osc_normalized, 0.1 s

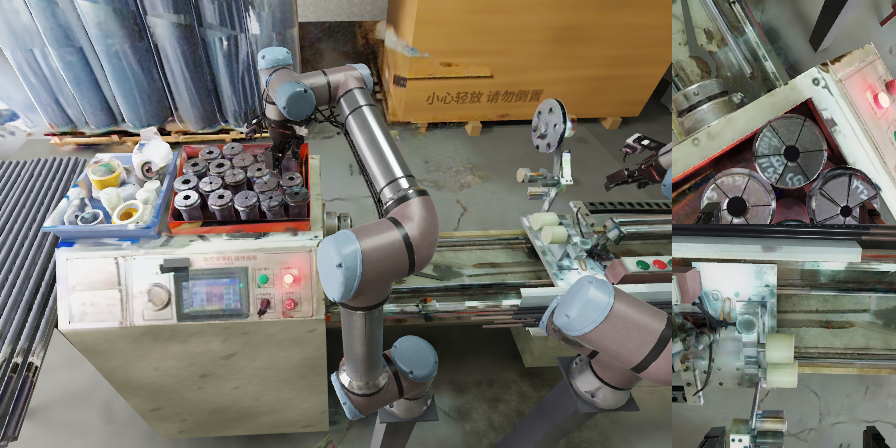R 374 -341 582, 48 -1 -88, -1 100 -1, 87. L 447 592 618, -1 0 -100, -86 51 1, 87. Camera -427 496 1288, 70 -3 -71, -4 -100 0

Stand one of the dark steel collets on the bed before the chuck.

[0.000, 0.000, 0.000, 0.000, 0.000, 0.000, -0.99, -0.008, -0.007, -0.016, 0.000, -0.002, 0.006, -1.00]
